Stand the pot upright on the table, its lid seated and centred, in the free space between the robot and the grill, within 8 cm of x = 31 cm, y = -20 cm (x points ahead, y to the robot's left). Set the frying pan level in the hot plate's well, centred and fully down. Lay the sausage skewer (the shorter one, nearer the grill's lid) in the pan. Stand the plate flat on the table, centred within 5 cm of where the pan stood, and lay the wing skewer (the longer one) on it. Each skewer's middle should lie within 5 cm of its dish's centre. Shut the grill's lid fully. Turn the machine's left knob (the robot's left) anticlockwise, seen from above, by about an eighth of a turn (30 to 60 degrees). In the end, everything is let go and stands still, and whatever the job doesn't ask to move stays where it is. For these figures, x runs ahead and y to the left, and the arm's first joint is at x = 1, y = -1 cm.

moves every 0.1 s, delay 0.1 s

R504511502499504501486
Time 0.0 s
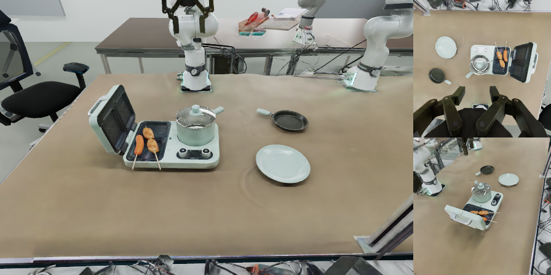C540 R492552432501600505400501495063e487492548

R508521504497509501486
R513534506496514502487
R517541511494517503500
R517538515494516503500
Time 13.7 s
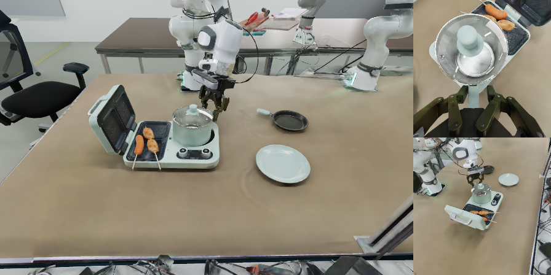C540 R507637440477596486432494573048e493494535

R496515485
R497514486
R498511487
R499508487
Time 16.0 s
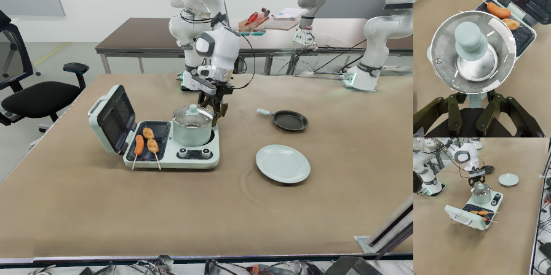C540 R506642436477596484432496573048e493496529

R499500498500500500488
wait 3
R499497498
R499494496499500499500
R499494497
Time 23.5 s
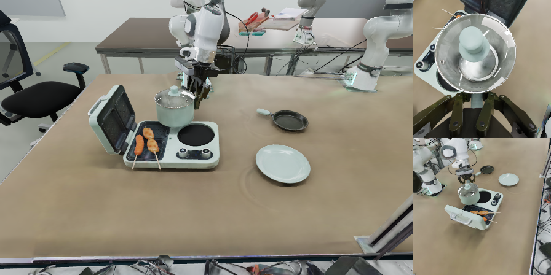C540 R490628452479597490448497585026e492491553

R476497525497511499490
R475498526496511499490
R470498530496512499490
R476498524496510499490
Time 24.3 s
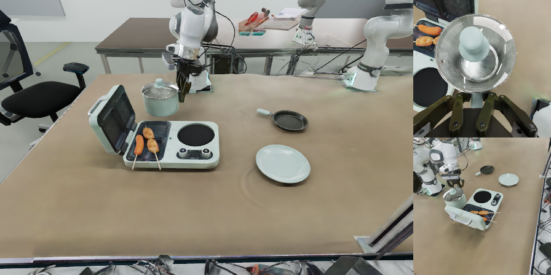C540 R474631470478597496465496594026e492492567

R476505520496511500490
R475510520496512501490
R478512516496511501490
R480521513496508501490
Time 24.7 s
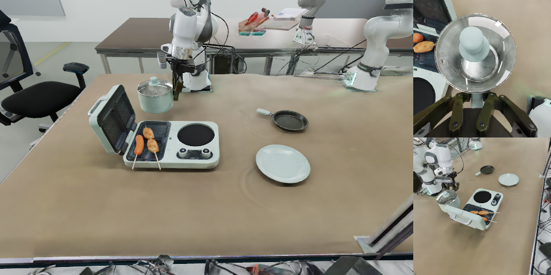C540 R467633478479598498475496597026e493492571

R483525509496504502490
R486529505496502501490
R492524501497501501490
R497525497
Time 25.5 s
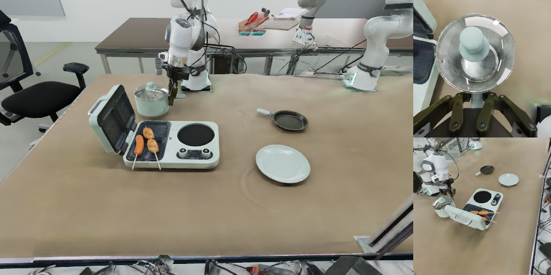C540 R460645485476597496480499598026e492491562

R502517490
R500515489
R500515489
R501515490
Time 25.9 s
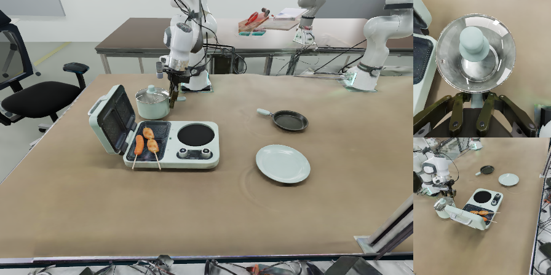C540 R460648485476597496480499598026e490491556

R502512490
R504509490
R504507490
R504505490
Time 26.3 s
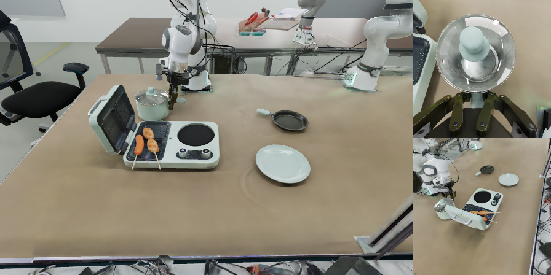C540 R460650485476597497480498598026e488491552

R504505490
R504505491
R504505491
R504505491
R504505491
R504505491
R504505491
R504505493
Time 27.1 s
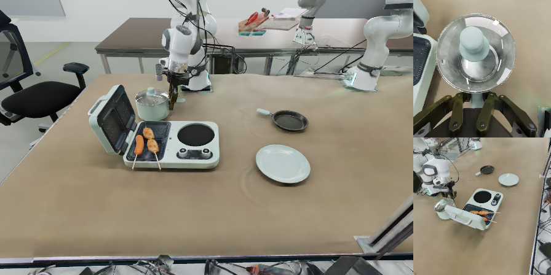C540 R460650484476597496480499598026e488491552

R503505495
R501503498
hold
R501502501
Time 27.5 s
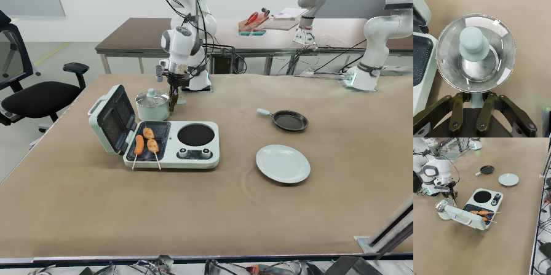C540 R460651482477597495480500598026e486491549

R501502501
R501502501
R501502501
R501502501
R501502501
R501502501
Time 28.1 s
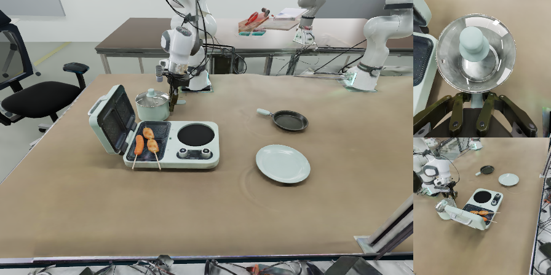C540 R460651482477597495480500598026e486491549

R501502501
R501502501
R501502501501501499528
R501502501501501499528
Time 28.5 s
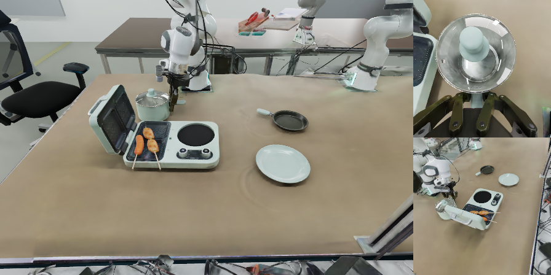C540 R460651482477597495480500598026e486491549

R501502501501501499528
R502502502501501499521
R502502504501501499512
R502502504
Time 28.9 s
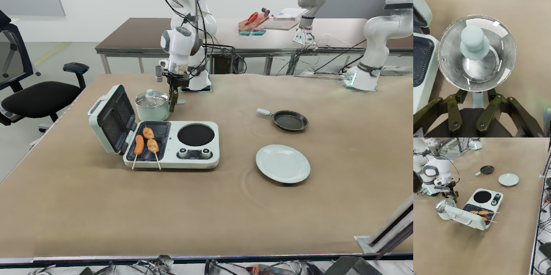C540 R460651481477597495480500598051e486492549

R502501504
R502501503
R502501503
R502501503
R502501503
R502501503
R502501503
R508488504
R514475506
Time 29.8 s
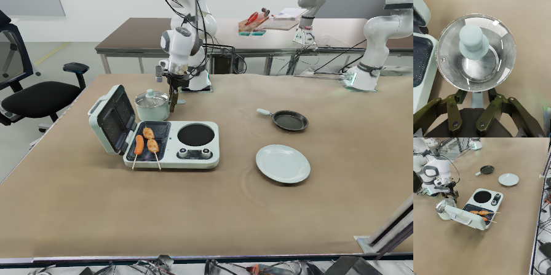C540 R460652482477597495482500598053e486491549

R524457508
R529440510499497503500
R534440511498491502500
R539447511497486500500
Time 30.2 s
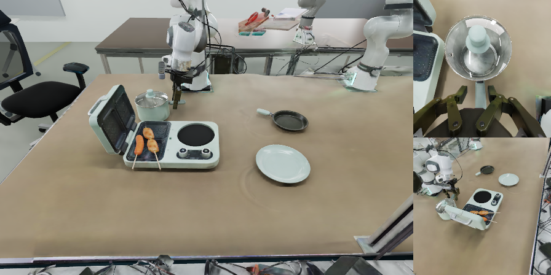C540 R466644481477597500483496598053e488491559

R542464511498480498500
R542479510500475497500
R541489508502472498500
R540494505503471499500
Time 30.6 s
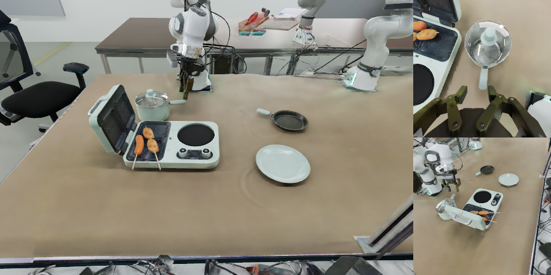C540 R478633481478597494465498594053e481494578

R540496504504471499500
R541496503504471499500
R541496502504471499500
R541496501504471499500
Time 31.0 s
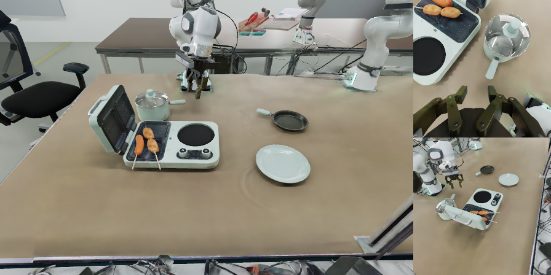C540 R490633481480598491440495580053e477495578

R541495499504471499500
R542495497504471499500
R542496495504470499500
R542498495505470499500
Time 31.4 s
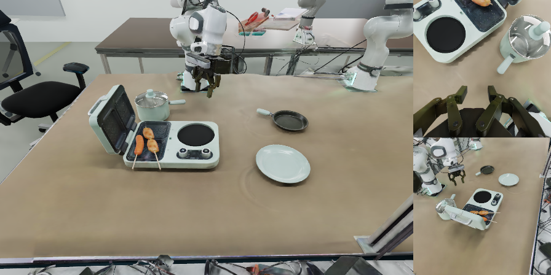C540 R503632481484598489420493560053e475494576

R542500494505471499500
R542501493505471499500
R542502493505471500500
R542502493505471500500
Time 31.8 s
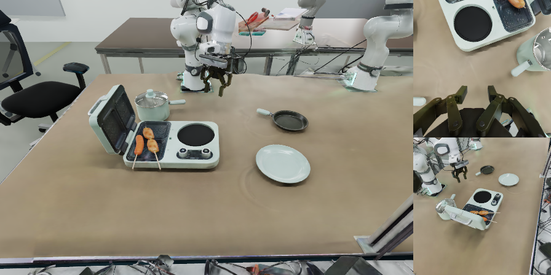C540 R515632480488599488406492534053e474493570

R543502493505471500500
R543501493505471499500
R543501492505471499500
R542501492504471499500
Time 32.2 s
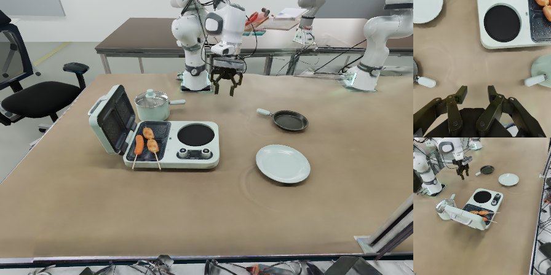C540 R528632480491599489401492506053e477492563

R542501492504471500500
R542501492504471500500
R542501492504471500500
R542501492504471500500
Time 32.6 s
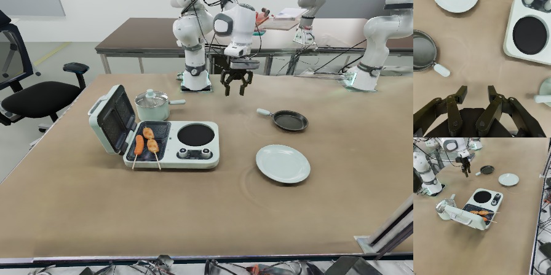C540 R540632479494599491403493478053e482491556

R542501491504471500500
R542501491504471500500
R542501491504471500500
R542501491504471500500
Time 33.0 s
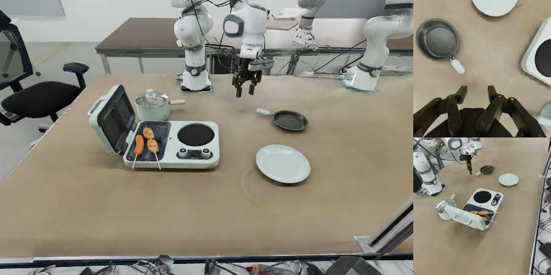C540 R553632478497600494413495451053e489491550

R541501491504471500500
R541500491504471500500
R538501491504471501500
R536503492504471501500
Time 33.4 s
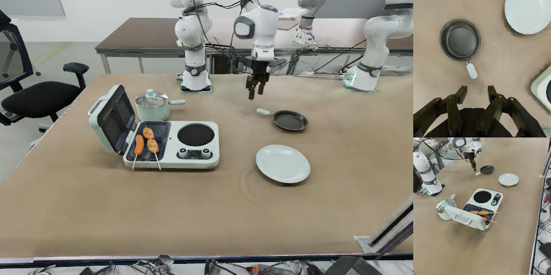C540 R566633476500600496431498428053e498492545

R524502494503479501500
R519506496502483501500
R516508498502485501500
R513511499502489501500
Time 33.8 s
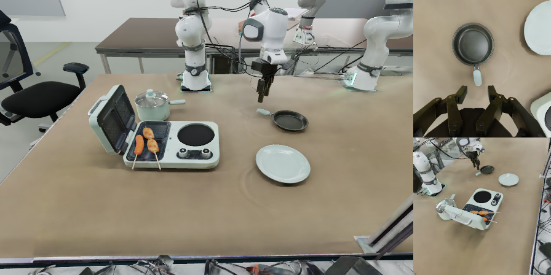C540 R573635474500600498447499415053e505494542

R511512499502492500500
R508512498501495500500
R507510497500497500500
R506509496
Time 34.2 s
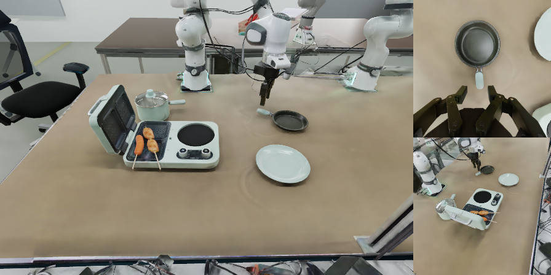C540 R575639475499600500452500412053e509496540

R506507497
R506507497
R506506497
R506503497
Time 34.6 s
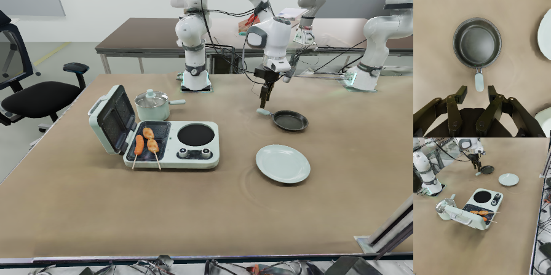C540 R576642475499600500452499412053e512497538

R505501497
R504498497
R504497497
R504497497
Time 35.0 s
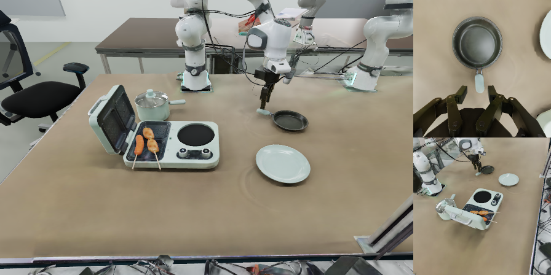C540 R576643475499600500452499412053e513497538

R504497497
R503497497
R503497497
R503497497
R503497497
R503497497
R503497497
R502498498
hold
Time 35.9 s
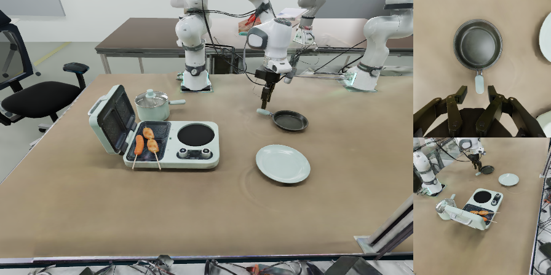C540 R577642474500600500454500411053e513497538

hold
hold
R499513499501499500500
R498525498501498500500
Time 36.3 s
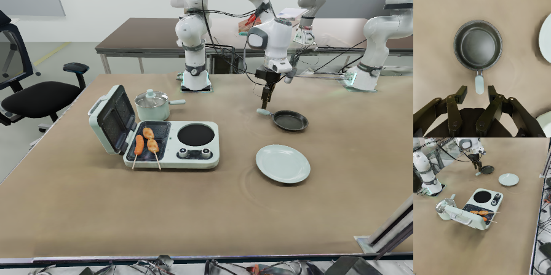C540 R578642474500600500454500411053e514497538

R498532497
R498535497
R499530498
R500523498
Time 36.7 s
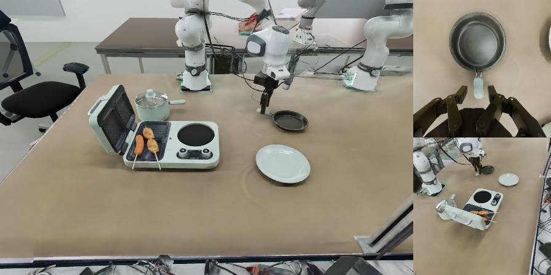C540 R577650474500600501455501411053e518500535

R501512498499499500460
R502504498499499499460
R501499499500499499460
R501498500500500499460
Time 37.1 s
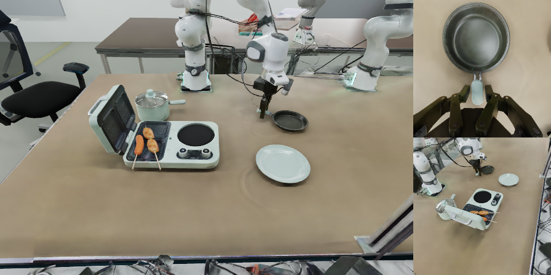C540 R577655473500600500456500410034e522502532

R500498500500500500471
R500498500500500500471
R500498500500500500471
R500498500
R500498500
R500498500
R500498500
R500492500
R500485500
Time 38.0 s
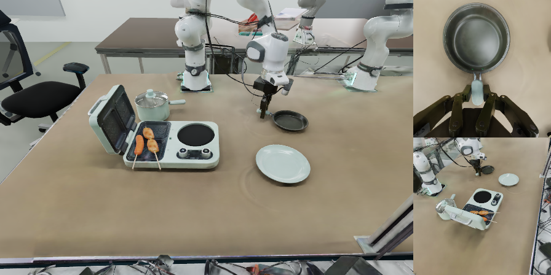C540 R577655473500600500456500410029e522502532

R500474500
R499464501
R497453501
R495446502
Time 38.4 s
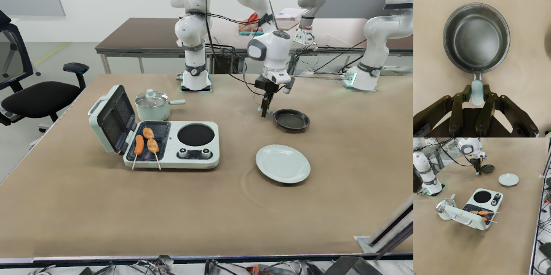C540 R578652473500600501457501410029e520501533

R493456502
R492469503
R492482503
R491492503
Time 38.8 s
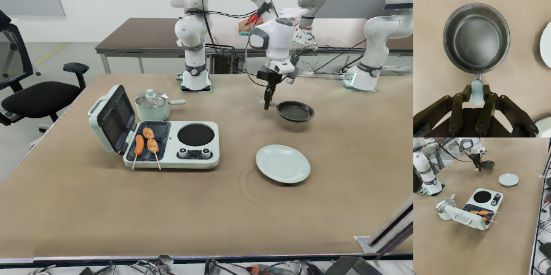C540 R579642472501600501457502410029e514498537

R490495504
R491495504
R491494503
R492494503
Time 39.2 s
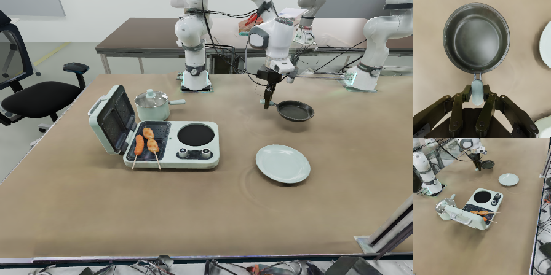C540 R579641473501600501457502410029e513498537

R492494503
R492494503
R492494503
R493494503
R495493503
R496494502
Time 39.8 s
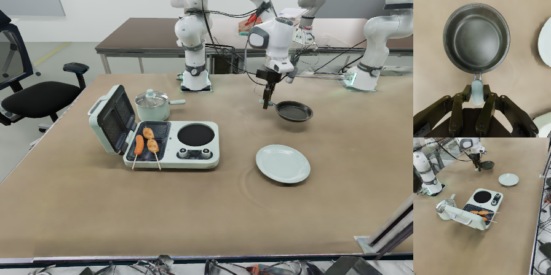C540 R578641473500600500456500410029e513497537

R497495502
R498496501
R498497501
R498497501
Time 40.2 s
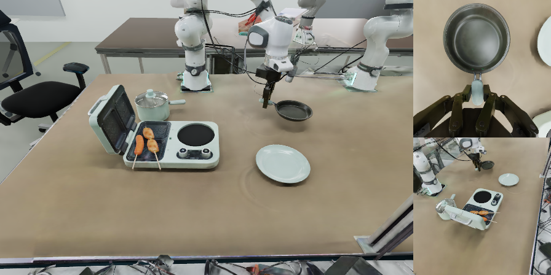C540 R578641473500600500456500410029e512497538

R498497501
R498497500
R498497500
R498497500
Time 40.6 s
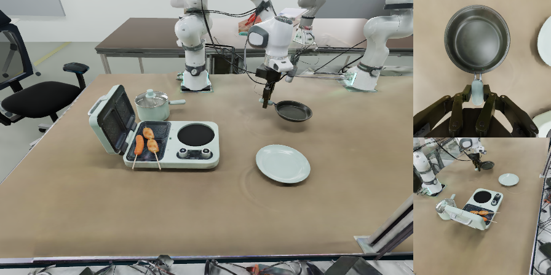C540 R577641473500600500456500410029e512497538

R498497500
R498497500
R498497500
R498498500
R499498500
